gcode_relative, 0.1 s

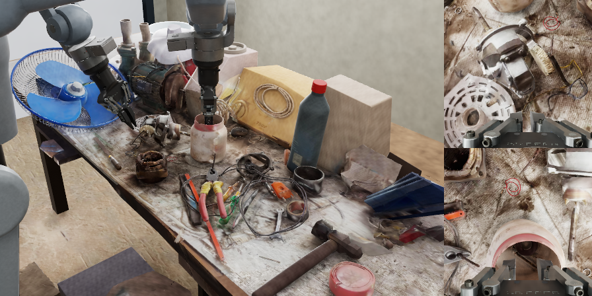R 525 -75 72, 0 0 -100, 60 80 0, 24. L 419 116 45, 32 -26 -91, -91 -33 -23, 11. Camera -109 -893 627, 55 66 -51, 77 -64 0

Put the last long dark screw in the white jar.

T1 G91 G1 X0.0 Y0.0 Z0.0 A0.0 B0.0 C0.0 S24.1
T2 G91 G1 X0.6 Y-0.8 Z-5.2 A0.0 B0.0 C0.0 S10.1
